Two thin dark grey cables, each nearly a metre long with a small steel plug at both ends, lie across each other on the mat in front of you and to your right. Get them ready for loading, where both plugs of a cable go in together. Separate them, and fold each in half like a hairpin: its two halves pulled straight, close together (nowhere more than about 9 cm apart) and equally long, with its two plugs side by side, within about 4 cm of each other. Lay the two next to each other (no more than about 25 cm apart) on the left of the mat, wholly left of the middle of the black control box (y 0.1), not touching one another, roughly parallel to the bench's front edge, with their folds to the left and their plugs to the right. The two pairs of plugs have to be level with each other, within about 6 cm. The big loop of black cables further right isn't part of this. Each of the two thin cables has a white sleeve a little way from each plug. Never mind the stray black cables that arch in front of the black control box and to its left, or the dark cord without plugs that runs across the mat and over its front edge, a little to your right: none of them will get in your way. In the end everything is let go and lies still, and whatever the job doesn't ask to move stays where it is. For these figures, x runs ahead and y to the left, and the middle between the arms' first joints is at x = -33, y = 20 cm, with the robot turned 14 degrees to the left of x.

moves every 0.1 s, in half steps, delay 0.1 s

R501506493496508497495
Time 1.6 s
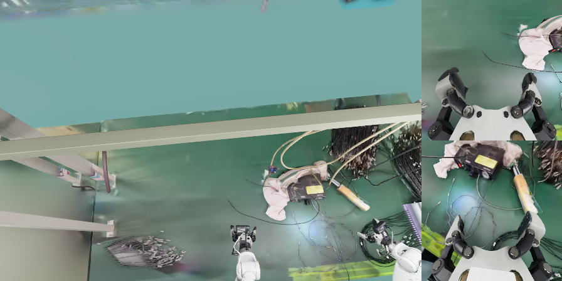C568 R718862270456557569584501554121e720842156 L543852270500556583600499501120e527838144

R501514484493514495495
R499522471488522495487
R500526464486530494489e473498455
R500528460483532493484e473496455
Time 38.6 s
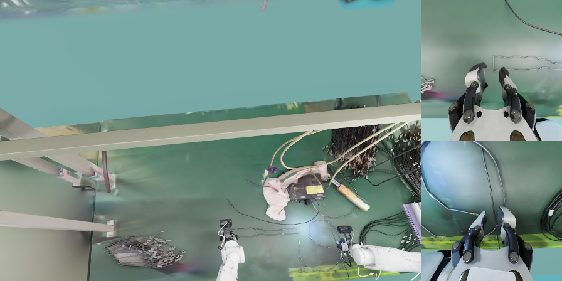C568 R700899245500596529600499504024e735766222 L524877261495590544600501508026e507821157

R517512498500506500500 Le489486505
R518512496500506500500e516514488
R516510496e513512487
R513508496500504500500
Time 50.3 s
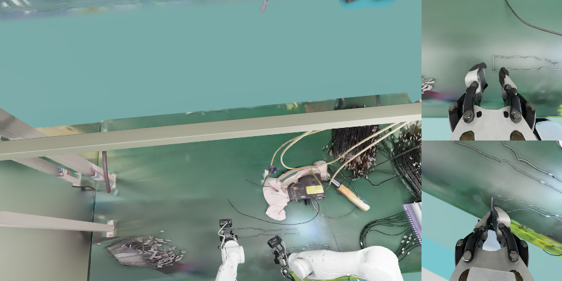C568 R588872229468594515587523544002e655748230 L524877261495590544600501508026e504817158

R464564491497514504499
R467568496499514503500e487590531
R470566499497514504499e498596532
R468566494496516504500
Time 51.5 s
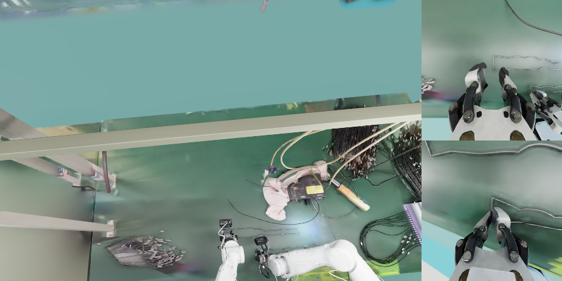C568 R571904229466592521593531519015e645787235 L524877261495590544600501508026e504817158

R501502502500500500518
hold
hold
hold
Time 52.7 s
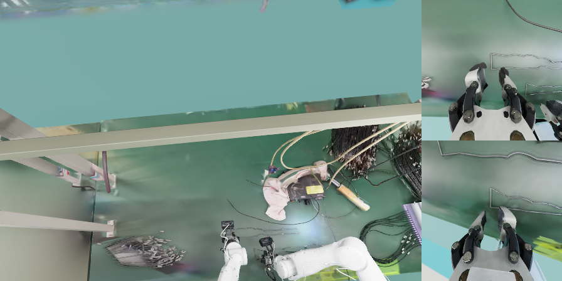C568 R578889228468592521593527523025e652773238 L527878258494590544600502510026e505818157

R541452506506492495500 L540520469500498500500
R549442509506492495500 L551524463
R530462507505496497500e534474510 L537516475
R531466505505494497500e536478509 L535516476499498498500
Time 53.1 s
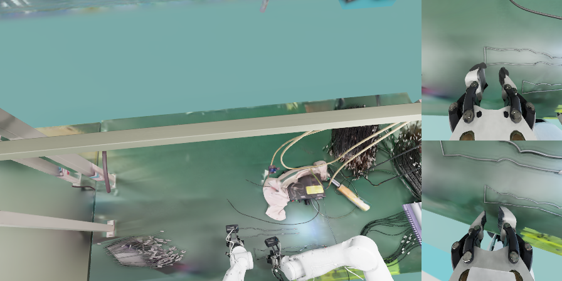C568 R586881230470593523593523528025e657764239 L534882253493590544599502511026e506819155

R542458504504492496500 L541518471
R550448506506490495500 L555524462499498498500
R554450509508490494500 L552524461499496498500
R560456508508488494500 L556526459
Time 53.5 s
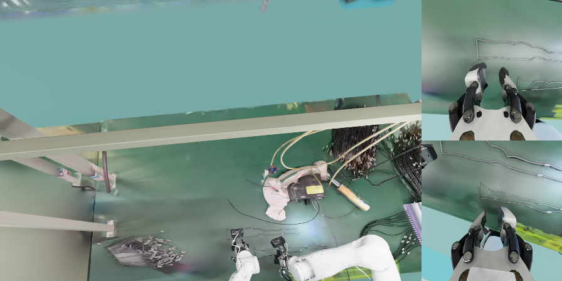C568 R596872230472593524592518535025e665757239 L542885247491589544599502515026e508822153

R555462511506490495500 L553524463497498499500
R560470513508490494500 L553522463e530534480
R565472514510490493500 L555522462499498498500e537538475
R566476512507490492500 L552524461
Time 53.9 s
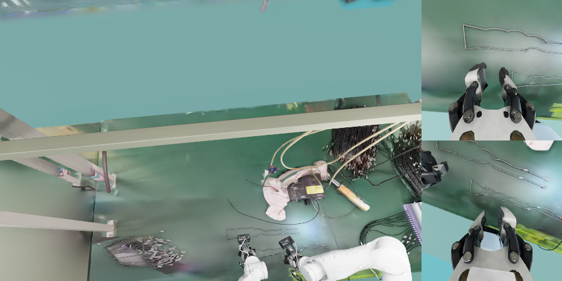C568 R608866232474593527589512543025e674748237 L551889240490589544599503517026e512827150

R565478514508490494500 L553528463499496498500
R565480514510490493500 L551530468e546538475
R562484512508490494500 L552530470e552540470
R538490510504494496500 L533522477
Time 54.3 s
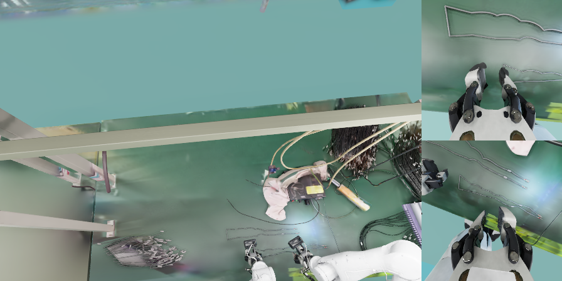C568 R620862234476592530586506551025e682742234 L560894234489589544598503518026e519833146

R531492509503496496500 L522520487496498497500
R530490507505496497500 L521522492e543526479
R532490506505496497500 L523522493e551528472
R525492505504496498500 L519520488
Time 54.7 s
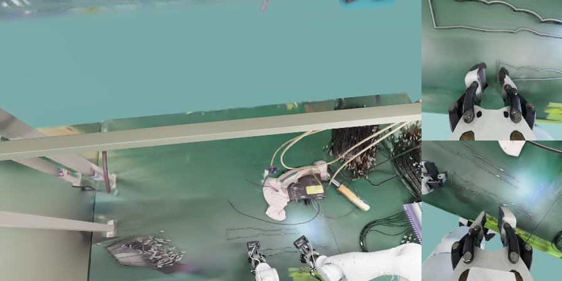C568 R626861236477592532584503554025e686738231 L565898232490589544598502519026e526837143

R521494505503498496500 L514516493
R518494505 L512512496e535514480
R513496504502498499500e516496496 L511510495e541516475
R513496503502496499500 L509512491
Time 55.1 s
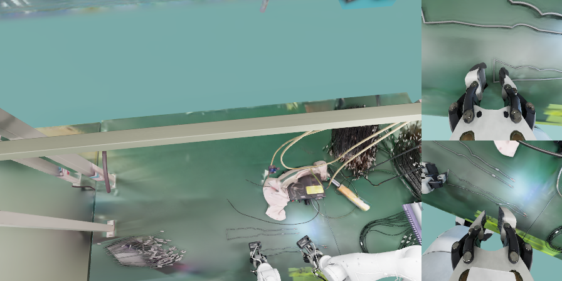C568 R630860237478592533584501555025e688736230 L567900232490589543598502518026e531840140

R514496502 L508512494
R513496503 L510510497
R510496502502498499500 L509508496e535510480
R504498500 L505504497e531508482
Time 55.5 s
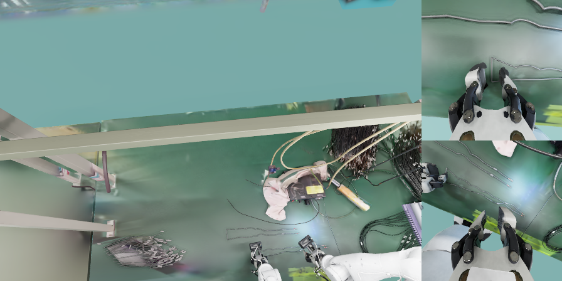C568 R632860237478592533583500556025e690736229 L568902232490589544598503518026e535841138

L504504494
hold
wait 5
L500506500
L498512501
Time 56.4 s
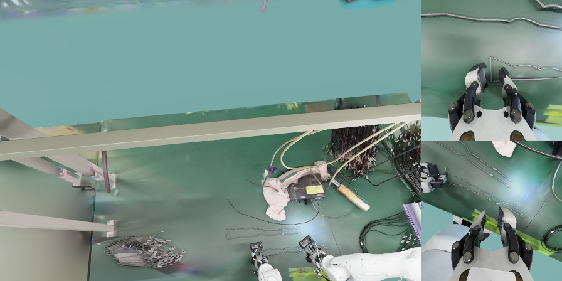C568 R632859237478592533582500557025e690735229 L568902231490590543598502519026e538842136

L498512501502502499500
L498512501e515502486
L497514499500502500500e518502487
L499514498
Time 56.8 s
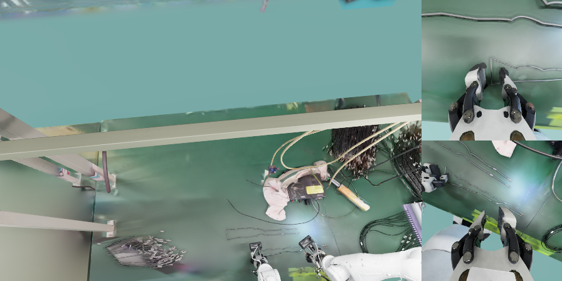C568 R632859237478592533582500557025e690735229 L568905231491590544598502517026e539842135

L499510498
L500508500
L500508500
L500500500
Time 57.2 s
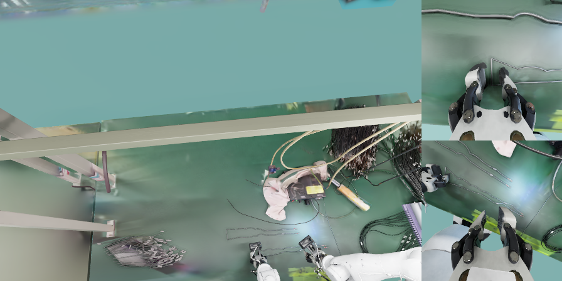C568 R632859237478592533582500557025e690735229 L568906231491589544598502517026e540842134

L500500500
hold
hold
L500502500500500500495
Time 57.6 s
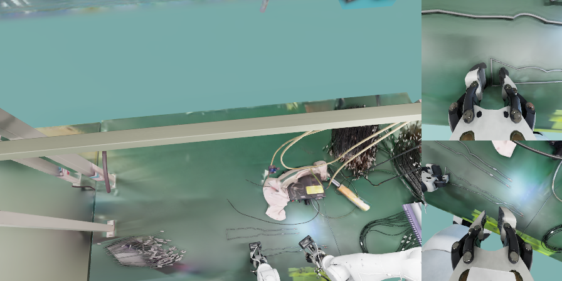C568 R632859237478592533582500557025e690735229 L568906231491589544598502517026e541842134

L500502500500500500495
L500502500500500500476
L500502500500500500478
L502502499500500500490
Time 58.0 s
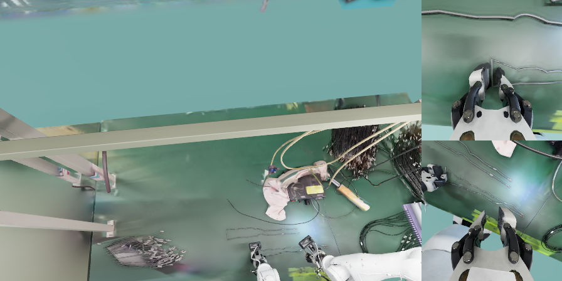C568 R632859237478592533582500557025e690735229 L567907231491589544598502518002e541842134

hold
hold
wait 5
L487496500500504500499
L473490500
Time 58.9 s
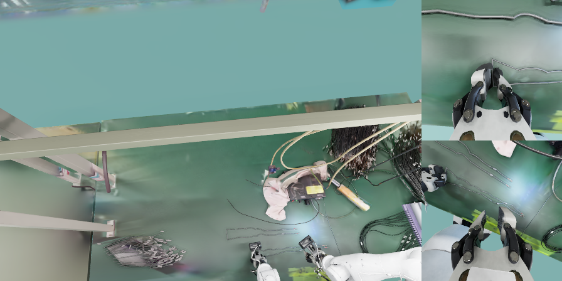C568 R632859237478592533582500557025e690735229 L568907231492590544599501516002e539841134

L451484500501508502499
L440482501500510500499
L428484500501508502499
L428486500501506502499
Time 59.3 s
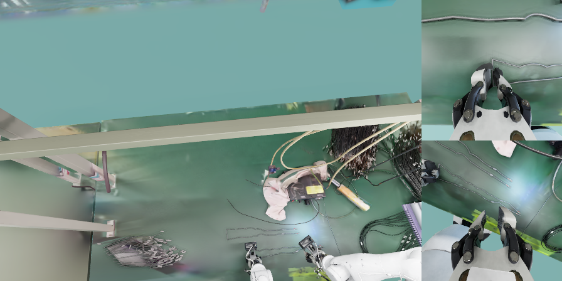C568 R632859237478592533582500557025e690735229 L558904231495590544599500510002e533838132

L431492496
L429494497
L430500495
L428504495
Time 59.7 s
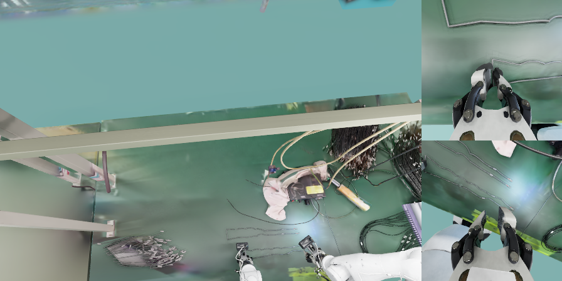C568 R632859237478592533582500557025e690735229 L545903231496590544600500508002e527833129

L430504495
L430504495
L437504495
L444504495
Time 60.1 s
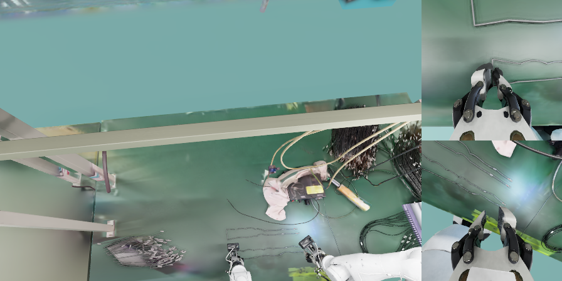C568 R632859237478592533582500557025e690735229 L533905229496590544600500509002e523830127

L451506495
L451508495
L470504497501502502525
L487498500501502502525
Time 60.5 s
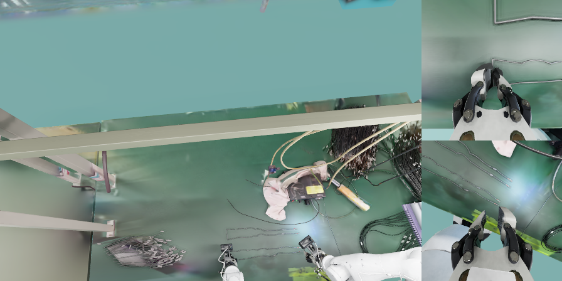C568 R632859237478592533582500557025e690735229 L525906229496590544600501508007e522828126

L496496502501500502518
L496496502
L496496502
hold
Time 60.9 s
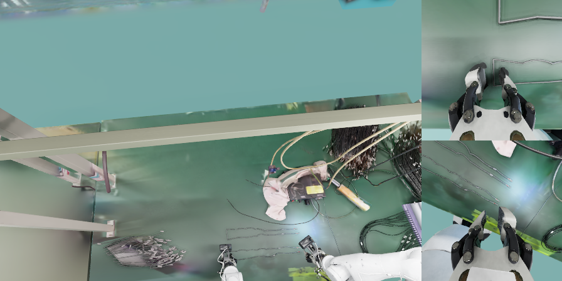C568 R632859237478592533582500557025e690735229 L524906229495590544600501508026e521827126

hold
L498474501
L498450501
L499418503
L500398500
L499386503
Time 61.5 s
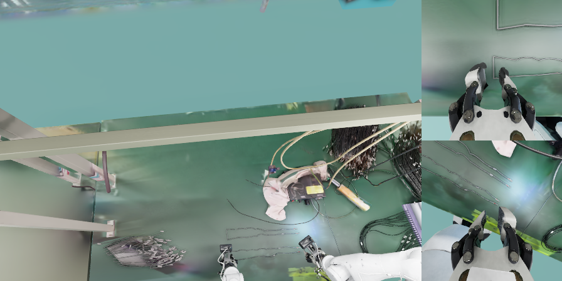C568 R632859237478592533582500557025e690735229 L524891228495590543600501508025e518824124

L498386505
L498432505
L498476505
hold
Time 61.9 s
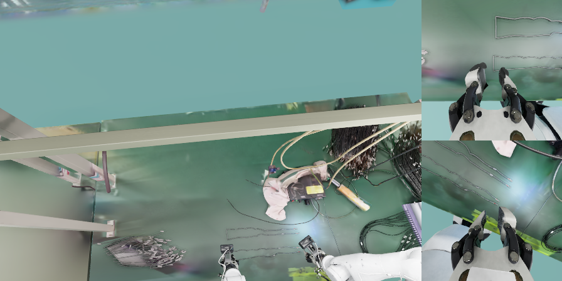C568 R632859237478592533582500557025e690735229 L524877229495589544600502508026e515820124

hold
hold
hold
hold
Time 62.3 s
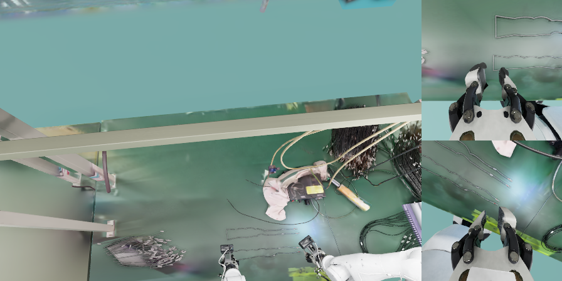C568 R632859237478592533582500557025e690735229 L524877229495590544600502508026e515820124

hold
hold
hold
hold
